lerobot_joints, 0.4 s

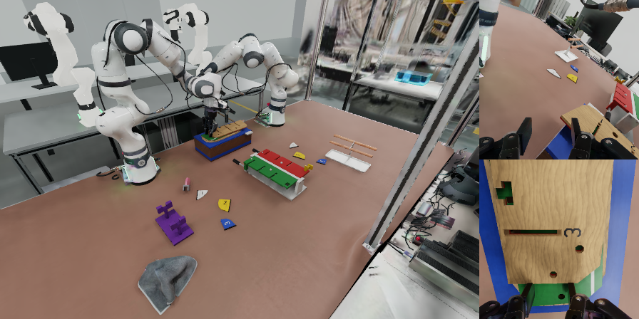R joints 25 1 63 -141 -5 130 3, 17 -109 132, 2 -22 -97, 100 0 2, 40. L joints -84 44 -49 -110 45 62 147, -97 168 161, 87 36 -34, 50 -71 50, 46. Camera 1050 -716 775, -63 52 -58, 64 77 0
{"right_j1.pos": 24.9, "right_j2.pos": 1.3, "right_j3.pos": 62.6, "right_j4.pos": -141.0, "right_j5.pos": -4.7, "right_j6.pos": 130.0, "right_j7.pos": 2.6, "right_grip.pos": 47, "left_j1.pos": -84.2, "left_j2.pos": 43.8, "left_j3.pos": -49.4, "left_j4.pos": -109.7, "left_j5.pos": 45.3, "left_j6.pos": 61.8, "left_j7.pos": 147.4, "left_grip.pos": 55}

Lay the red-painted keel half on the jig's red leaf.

{"right_j1.pos": 25.0, "right_j2.pos": 3.7, "right_j3.pos": 62.2, "right_j4.pos": -140.0, "right_j5.pos": -5.8, "right_j6.pos": 132.2, "right_j7.pos": 3.7, "right_grip.pos": 47, "left_j1.pos": -84.2, "left_j2.pos": 43.8, "left_j3.pos": -49.4, "left_j4.pos": -109.7, "left_j5.pos": 45.3, "left_j6.pos": 61.8, "left_j7.pos": 147.4, "left_grip.pos": 54}
